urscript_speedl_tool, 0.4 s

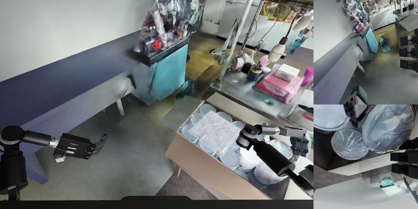R 693 784 396, -9 77 -63, -92 18 35, 91, tips -104 -44 144, -154 -164 128, -114 -168 138, -89 -187 130. L -410 731 436, -30 34 89, 95 2 31, 114, tips -111 41 144, -161 175 129, -136 196 130, -109 215 121. Base. Camera 878, 0 72 69, 100 0 0

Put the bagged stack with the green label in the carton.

speedl(in_tool([0.026, -0.008, -0.029, -0.01, 0.01, 0.01]), a=5) # right
rq_move(56) # right
set_thumb([0.000, 0.000, 0.000]) # right
set_index([0.000, 0.000, 0.000]) # right
set_middle([0.000, 0.000, 0.000]) # right
set_ring([0.000, 0.000, 0.000]) # right
speedl(in_tool([0.000, 0.000, 0.000, 0.00, 0.00, 0.00]), a=5) # left
rq_move(0) # left
set_thumb([0.000, 0.000, 0.000]) # left
set_index([0.000, 0.000, 0.000]) # left
set_middle([0.000, 0.000, 0.000]) # left
set_ring([0.000, 0.000, 0.000]) # left
set_base([0.000, 0.000, 0.000])
